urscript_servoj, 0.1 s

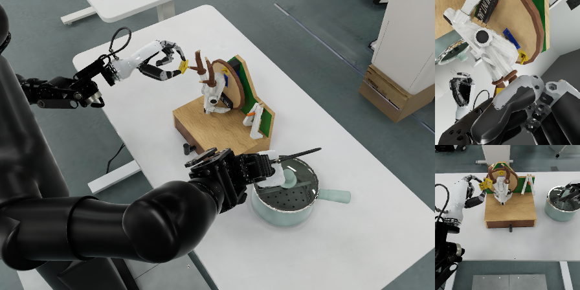R joints 105 -44 -38 88 -13 -2 -14, 471 -197 180, 13 88 -45, 90 -30 -32, 28, tips -67 133 179, -67 176 195, -65 125 143, -84 131 130, -103 137 119. L joints -12 10 -58 -104 128 27 27, 466 104 256, 60 -79 -13, 68 42 60, 25, tips 38 113 195, 41 172 209, 45 124 154, 66 127 145, 87 134 139. Camera 105 -620 998, 32 50 -81, 84 -55 0
servoj([1.8376, -0.7734, -0.6608, 1.5284, -0.2243, -0.0328, -0.2450]) # right
rq_move(176) # right
set_thumb([-0.067, 0.133, 0.179]) # right
set_index([-0.067, 0.176, 0.195]) # right
set_middle([-0.065, 0.125, 0.143]) # right
set_ring([-0.084, 0.131, 0.130]) # right
set_little([-0.103, 0.137, 0.119]) # right
servoj([-0.2099, 0.1695, -1.0121, -1.8103, 2.2388, 0.4673, 0.4686]) # left
rq_move(187) # left
set_thumb([0.038, 0.113, 0.195]) # left
set_index([0.041, 0.172, 0.209]) # left
set_middle([0.045, 0.124, 0.154]) # left
set_ring([0.066, 0.127, 0.145]) # left
set_little([0.087, 0.134, 0.139]) # left

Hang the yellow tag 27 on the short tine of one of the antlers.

rq_move(158) # right
set_thumb([-0.067, 0.134, 0.179]) # right
set_index([-0.067, 0.175, 0.195]) # right
servoj([-0.2215, 0.1589, -1.0129, -1.7841, 2.2351, 0.4759, 0.4584]) # left
rq_move(255) # left
